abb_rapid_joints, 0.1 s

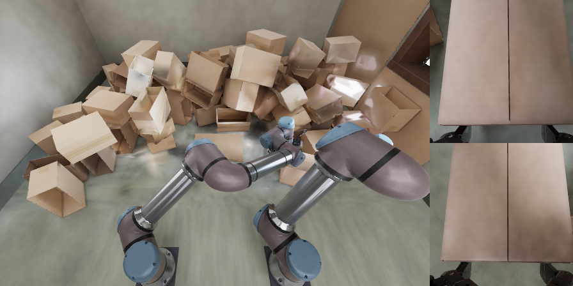R joints 31 -64 101 -120 -80 52, 443 -667 144, 7 20 -98, 94 -35 0, 87. L joints 33 -32 48 -114 -100 -127, 543 -403 140, -8 -19 -98, -93 35 0, 88. Camera -100 6 1046, 66 2 -75, -1 -100 -3
T_ROB_R: MoveAbsJ [31.2,-63.8,101.4,-119.7,-80.2,51.9], vmax, fine, tool0;
T_ROB_R: g_MoveTo 87.2;
T_ROB_L: MoveAbsJ [32.9,-31.7,48.3,-113.7,-100.3,-126.5], vmax, fine, tool0;
T_ROB_L: g_MoveTo 87.6;

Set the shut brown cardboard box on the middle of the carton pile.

T_ROB_R: MoveAbsJ [31.4,-63.9,101.6,-119.8,-80.2,52.1], vmax, fine, tool0;
T_ROB_L: MoveAbsJ [32.7,-31.6,47.9,-113.4,-100.2,-126.7], vmax, fine, tool0;
